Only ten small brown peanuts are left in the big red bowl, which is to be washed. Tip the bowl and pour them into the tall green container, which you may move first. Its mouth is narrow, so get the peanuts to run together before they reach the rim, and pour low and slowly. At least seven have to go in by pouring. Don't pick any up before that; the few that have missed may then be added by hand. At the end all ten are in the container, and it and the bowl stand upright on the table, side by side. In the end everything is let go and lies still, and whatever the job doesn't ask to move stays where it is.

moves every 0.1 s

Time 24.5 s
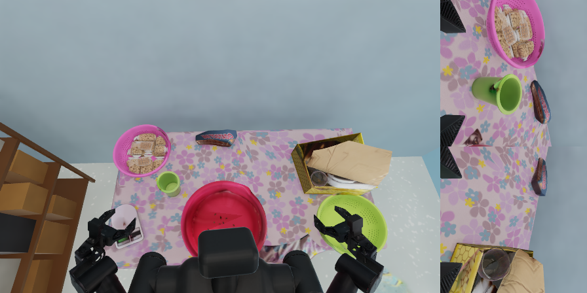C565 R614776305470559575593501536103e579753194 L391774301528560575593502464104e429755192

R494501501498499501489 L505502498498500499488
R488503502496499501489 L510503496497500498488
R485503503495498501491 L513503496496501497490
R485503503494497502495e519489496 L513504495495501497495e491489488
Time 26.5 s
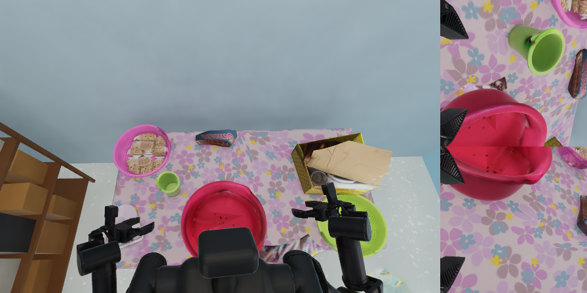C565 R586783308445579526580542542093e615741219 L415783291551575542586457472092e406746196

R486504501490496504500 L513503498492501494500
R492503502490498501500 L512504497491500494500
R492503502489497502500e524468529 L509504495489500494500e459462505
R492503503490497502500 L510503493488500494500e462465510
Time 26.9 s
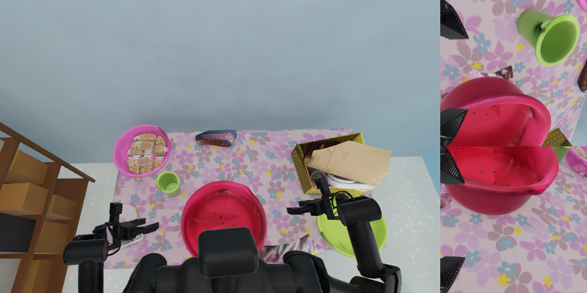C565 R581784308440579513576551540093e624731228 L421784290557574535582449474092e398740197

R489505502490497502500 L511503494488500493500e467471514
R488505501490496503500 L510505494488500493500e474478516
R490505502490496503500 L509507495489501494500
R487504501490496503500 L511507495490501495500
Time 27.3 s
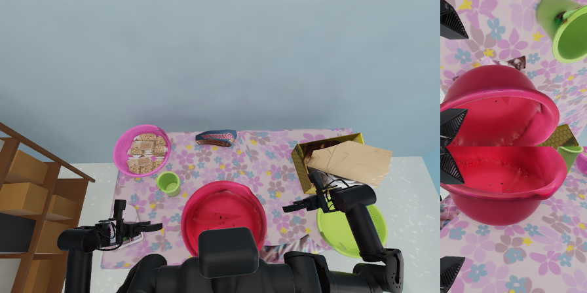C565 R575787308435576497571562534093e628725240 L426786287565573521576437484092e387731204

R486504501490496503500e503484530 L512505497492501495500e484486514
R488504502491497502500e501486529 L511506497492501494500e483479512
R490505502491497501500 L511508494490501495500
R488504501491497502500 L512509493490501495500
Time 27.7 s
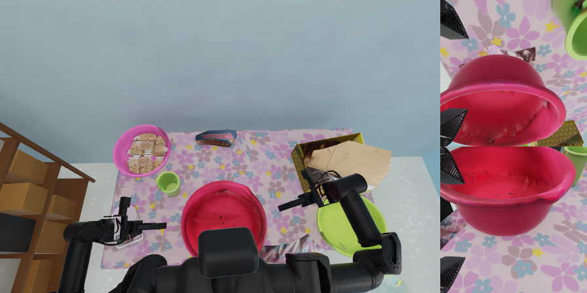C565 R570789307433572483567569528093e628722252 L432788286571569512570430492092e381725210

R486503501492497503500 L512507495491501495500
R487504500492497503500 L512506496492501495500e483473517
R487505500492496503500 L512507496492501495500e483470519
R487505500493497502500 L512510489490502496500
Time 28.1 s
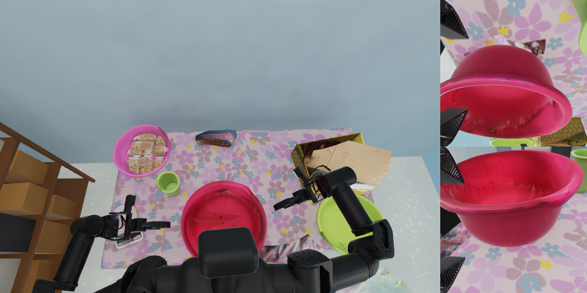C565 R565790307430567473562575523093e625721260 L436789286576565506565424498092e376718216

R487505500493497502500 L513509491491501496500
R488505499493497502500 L512508495493501496500
R487505498493497502500 L512508496493501496500e492485522
R488505498494498502500 L512506497494501496500e492484523
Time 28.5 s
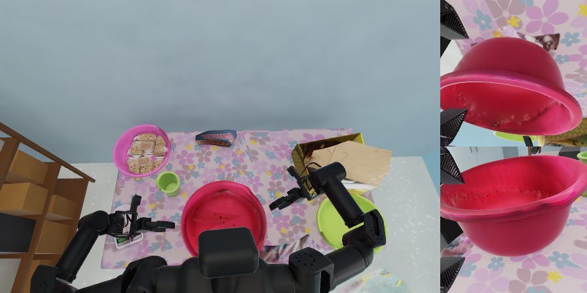C565 R559793306429560464558579517093e621722268 L442792284580560499560420506092e373712224

R488506498495498502500 L512508494494501497500
R488506498495498502500 L512508493494501497500
R488506497496498501500e493498513 L511507495495501497500
R489506497e496496510 L510507497497501499500
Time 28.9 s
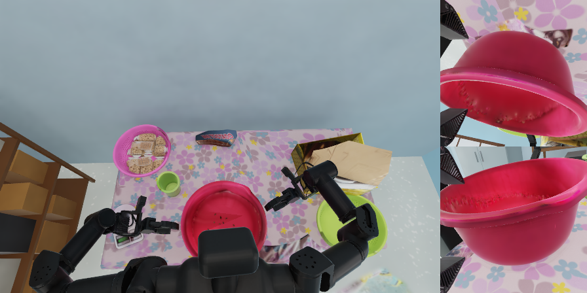C565 R554795305428556458556582514093e618723273 L447795282583556494556418512092e372708232

R493506498499499499500 L509506497498501499500
R493505498 L509505497
R493505498 L508504497
R494504497 L508503497
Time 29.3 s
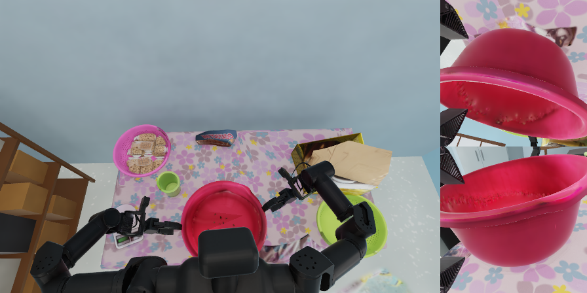C565 R552797304429556457556582514093e617724274 L450797282583555493556418512092e371705237

R494504497e500493505 L507504497
R494504497e501491506 L506504497
R500505499 L506503497
R498503499 L506503497
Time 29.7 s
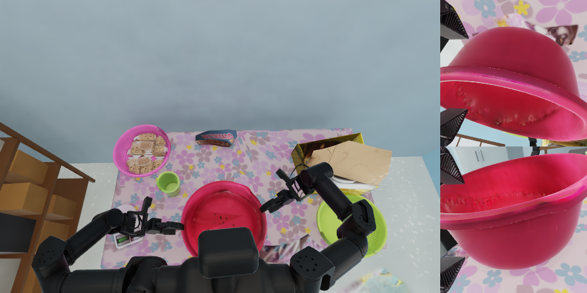C565 R549798303429556457556582513093e617722275 L452798282583556494556418512092e371703240

R497502499 L505502497
R497502499 L504502497
R497502499e500493505 L504502497
R497503498e500491505 L504502497
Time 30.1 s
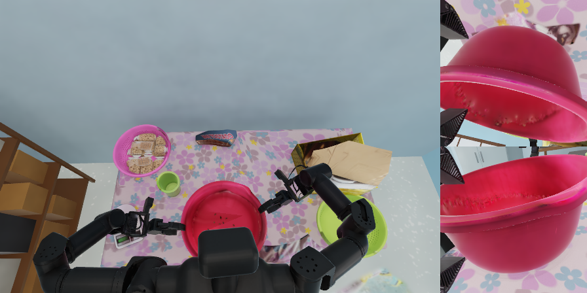C565 R547799303428555457555582513093e617721276 L454799282583556493556418512092e371701242

R501504499 L504502497
R499503499 L504502498
R498502499 L504502497
R497502498 L504502497
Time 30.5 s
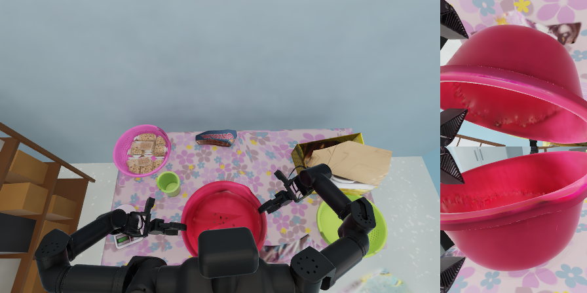C565 R547800302429556458556582513093e618720276 L455800281583556493556418512092e371700245

R497503498e499495504 L504502497
R496503498e499494505 L504502498
R499503498 L504502498
R499502499 L504502497
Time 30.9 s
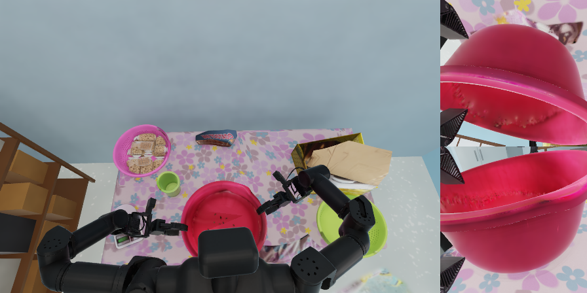C565 R545801301429556457556582513093e617719277 L456801281583556493556418512092e372699247

L504501498
L502500499
hold
hold
hold
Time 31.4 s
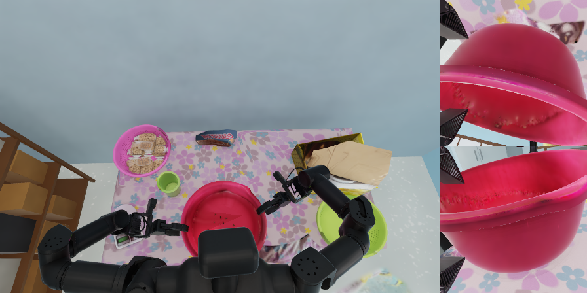C565 R545801301429556457556582513093e617719277 L457801281583556493556418512092e372699248

R501501500499500500460 L502500500499500500460
R502502500499500500460 L503501500499500500460
R502502500500500500460 L503502500500500500460
R502501500500500500460 L502501499500500500460
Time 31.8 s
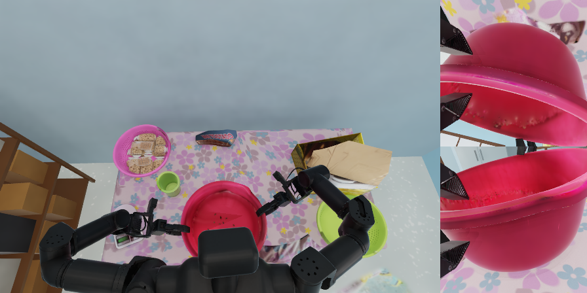C565 R546802301429556457556582513052e617719277 L458802281583555493556418513049e372698250

R502500500500500500460 L501500499500500500460
R501500500500500500460 L501500499500500500460
R501500500500500500467 L501500500500500500470
R500499500500500501473 L501499500500500499473
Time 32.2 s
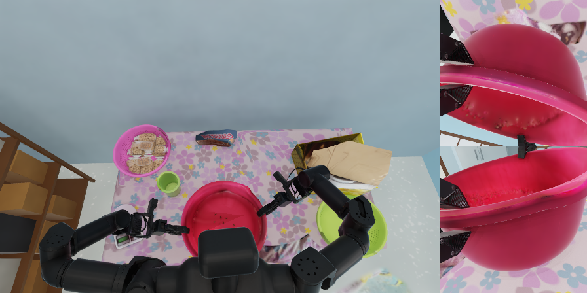C565 R546802301429556457556581513029e617719277 L458802281583556493556418513027e372698250

R499494501500500501473 L500494501500500500473
R498489501501500501473e503490501 L498489502501500500473
R497486504e504487501 L497486505503499500490
R497486506503500501490 L497486508504499500490
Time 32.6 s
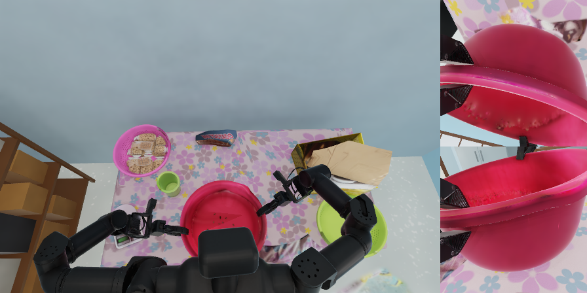C565 R545799301429555457556582514029e618717277 L457799280582556492557419512027e371701243

R496487505504500501490 L497486510504499500490e502521468
R496487505504500501490 L496486511505499500490
R495487506504500501490 L496486511505498500490
R495487506503500501490 L496486510505498500490
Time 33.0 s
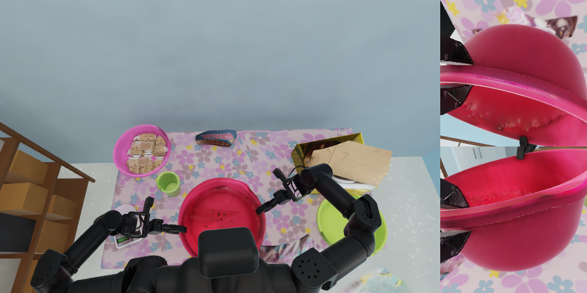C565 R544795303428557460555582518029e620714276 L455795281581558495558419509026e372709231

R495487505503499501490 L496486508504498500490
R495487505503499501490 L495487507504499500490
R496491503 L497491506503499499490
R499496501e502493501 L500496504
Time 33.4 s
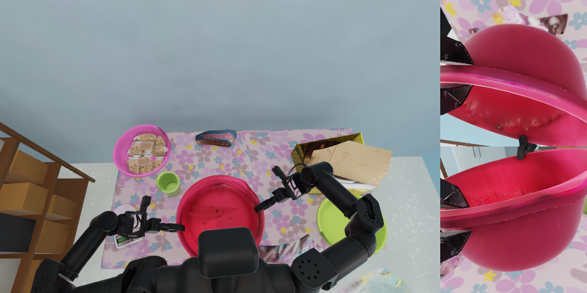C565 R542791305428558462554581521028e620713276 L453791283581558498558419505026e373712226

Re501494501 L501498502
R501498499 L501497502
R500498500 L501497503
L501498503
L501498502
L500498502
L500498502
hold
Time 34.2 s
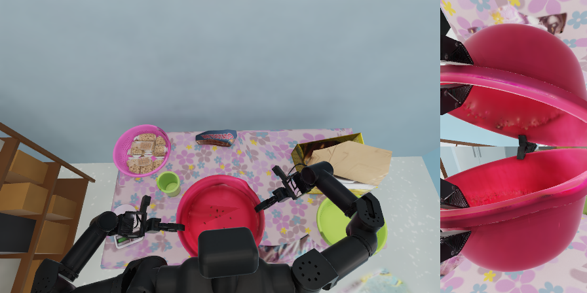C565 R542790305428558462554581521028e620711277 L453791283582558498558419505026e373712225

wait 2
R497495501502500501490 L498495502502500501490
R494490503504500501490 L495490504503500501490
R493487506505500501490 L494488505504499501490
R492487508505499501490 L494488504504499501490
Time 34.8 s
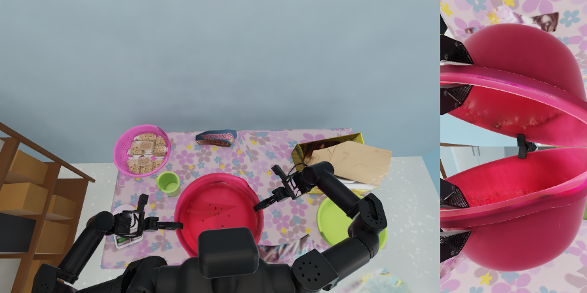C565 R540788306427559464553581524028e621710276 L452787285581559501559419503026e374714223

R492487508505499501490 L494489503504499501490
R492487507505500502490 L494489503504500501490
R492487507505500502490 L494489503504500501490
R491487508505500502490 L493490503505500502490
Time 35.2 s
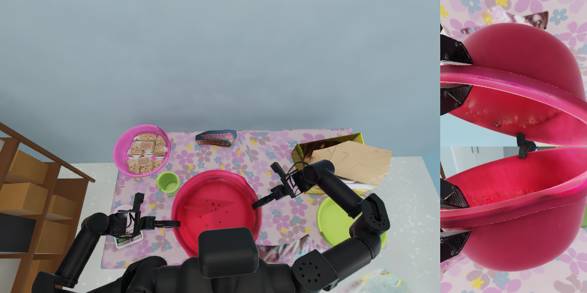C565 R537782308427559467552580529028e622709275 L449782287580559506560420497026e375715218

R491487509506500501490 L493490503505500502490
R491487508506500501490 L493490503504500502490
R491487508506499502490 L493490503504499502490e500495493
R491486509506499502490 L493491503504499501490e500494493
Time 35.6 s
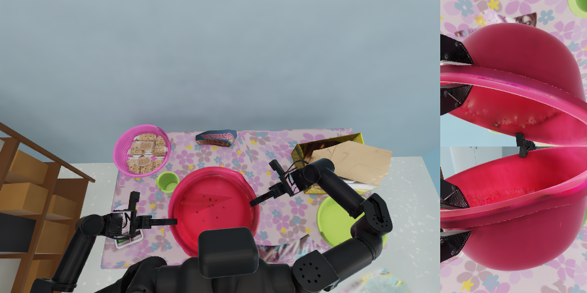C565 R535778311426561471551579535028e623707275 L446777289579560510561421492026e376715215

R491486509506499502490 L493492502504500501490
R490486509506500502490 L493492502504500502490
R490487509506500502490 L492491503504500502490
R490486509506500502490 L492491504505500502490
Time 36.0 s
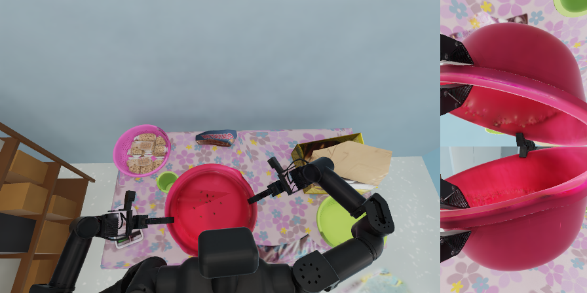C565 R531774313425561474549577541028e623706275 L443773291578561515562423488026e377715212

R490486510506500502490 L492491504505500502490e501494493
R490486510506500502490 L493491504505499502490e500492493
R490487509506499502490 L493492502504499502490
R490487508506499502490 L492492502504500502490
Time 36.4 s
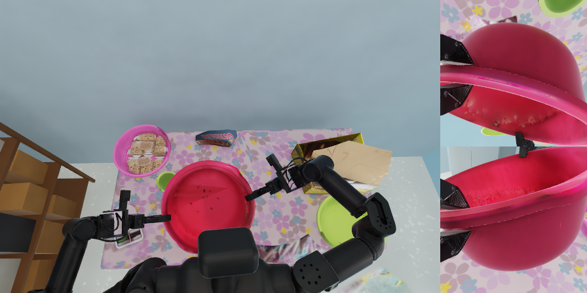C565 R529770316424561477548575545028e623705275 L440769293577561519564425484026e377714210

R489487509506499502490 L491492503505500502490
R489486510507500502490 L491492505505500503490
R489487510507500502490 L492492505505499503490e501492493
R490486510506500503490 L492492505505499503490e500490493
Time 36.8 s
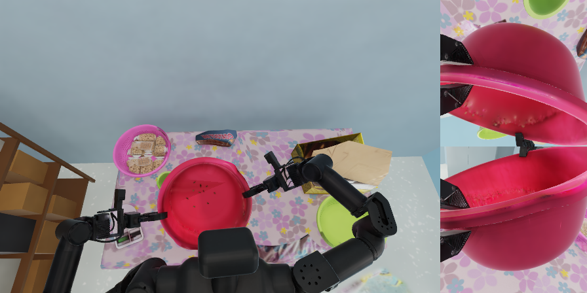C565 R525766319423562482546572551028e623704275 L437764296575561525565428478026e378714208

R489487509506499503490 L492493502504500502490
R489487509507499502490 L491494503505500502490
R488486510507499502490 L491493504505499502490
R488486510507500502490 L491492505505499503490e502494493
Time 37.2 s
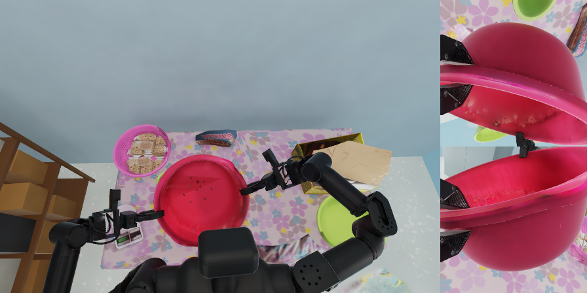C565 R522762322422561486543569558028e623704275 L434760297574560530567431473026e379713205

R488487510507500503490 L490493505505499503490e501492493
R489487509507499503490 L491494504505500503490
R489487509506499503490 L491495503505500503490
R488486510507499503490 L490494505505499503490
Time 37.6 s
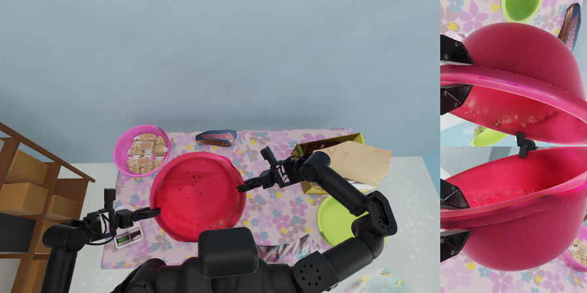C565 R519759324421560489541566563028e622704276 L431757299573560534569434469026e380712203

R488487510507500503490 L490493505505499503490e502496494
R487487510507500502490 L490493505505499503490e502495493
R487488510507499502490 L490495505505499503490
R488487510507499503490 L490495505505499502490
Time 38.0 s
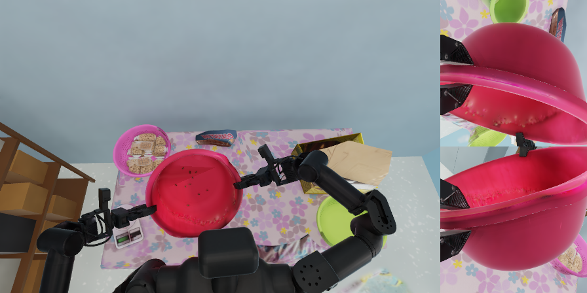C565 R514755328419559494539561569027e622704277 L427753302570558540571439464026e381712200

R488487510507499503490 L490494506506499502490
R487487511507499503490 L489494506506499503490
R487488511507499503490 L489494506506499503490
R487488510507500503490 L489494507506499503490
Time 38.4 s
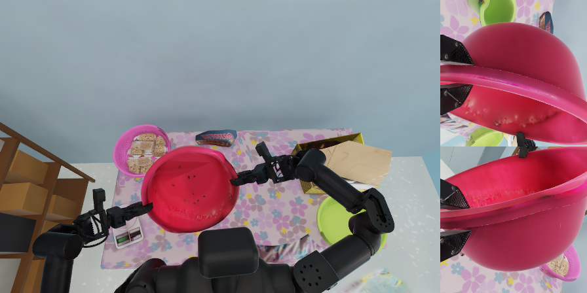C565 R510752331418557497537556574027e621704279 L423750304569556546573444460026e382713198

R488488510507500503490 L489494507506499503490e503499495
R488489510507499503490 L490495507506499503490e503499495
R487490510507499503490 L490496506505499503490
R487491510507499503490 L489497506505499503490
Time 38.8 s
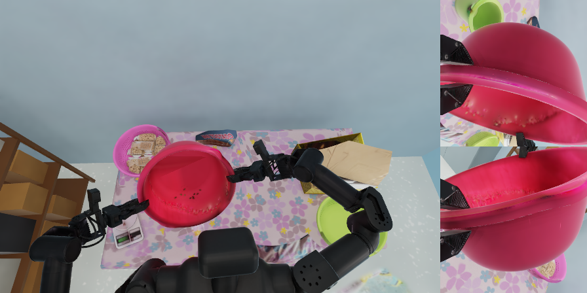C565 R507749335416555501535552578027e620704280 L420747306567554550574449457026e383714196

R486490510507500503490 L488496507506499503490
R486490510507500503490 L489497507506499503490
R487491510507499503490 L489497507506499503490
R487491510507499503490 L489497507505499503490
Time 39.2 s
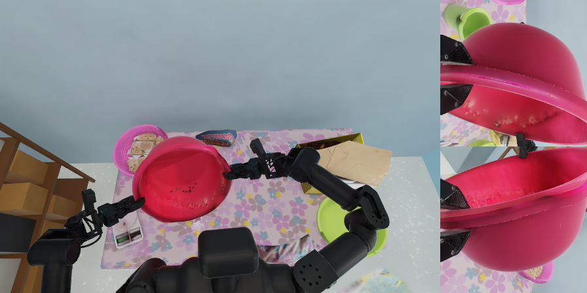C565 R502747338415552505533545583027e619705281 L416745309565552556576455453026e385715195

R487491510507499503490 L489498507505499503490
R486491511507500503490 L489498507506499503490
R486492510507500503490 L489499507506498503490
R486493510507499503490e494510505 L488499507506498502490
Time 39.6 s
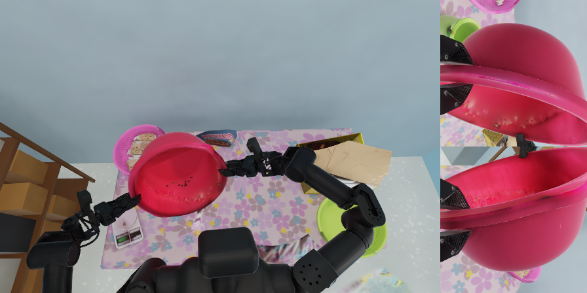C565 R497745342413549509531538587027e617707283 L411743312562548562578463450025e386717194

R486493511507499503490e493511505 L489499507505499502490
R486493511506500504490 L489500508505499503490
R487493511506500504490 L489500508505499503490
R486493511507500504490 L489500508506499503490
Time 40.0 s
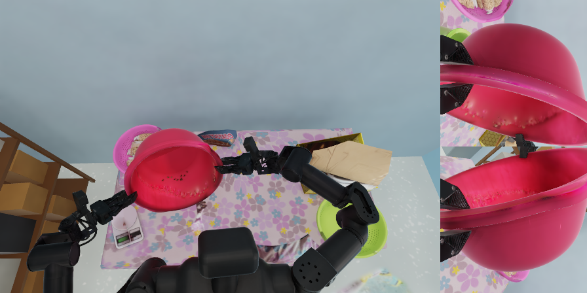C565 R493744346412546512529532590028e614710285 L407742315560545566580469448025e387719193

R486494511507499503490 L489501508506499503490
R486495510506499503490 L489502507505499502490
R486495510506500503490 L488502508505500502490
R486496510506500504490 L488502508505500503490
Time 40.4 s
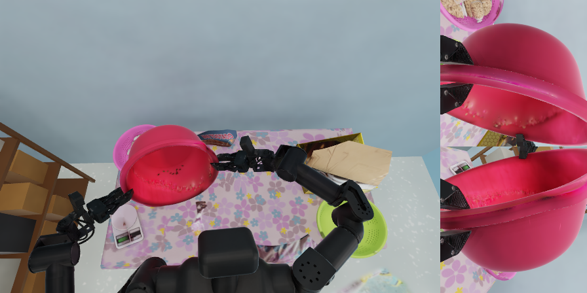C565 R488743350410542514527525593027e611712288 L402742318559541570581476446025e388721193

R487497511506500503490 L489502508505499503490
R487498511506500503490 L489503508505499503490
R487497511506500503490 L489503509505499502490
R487498511506500503490 L489503509505499502490
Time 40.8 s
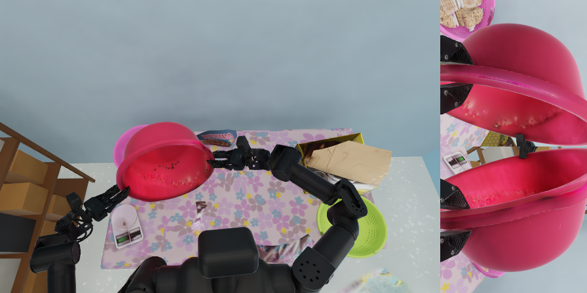C565 R483743354409538517526519595027e608715290 L398742322557537573582482446025e388723194

R487498511506500503490 L489503509505499503490
R487498510506500503490 L489504509505500503490
R487498510506500503490 L489504509505500503490
R487499510506500503490 L489504509504499503490
